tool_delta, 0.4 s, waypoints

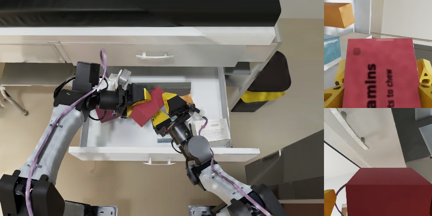R 0 689 283, -55 -14 83, -34 94 -7, 93. L -48 680 280, 94 34 6, 34 -94 10, 62. Camera 920, 1 93 36, 100 -1 0

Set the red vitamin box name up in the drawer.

R507512462491505496501 L498497496505501525459
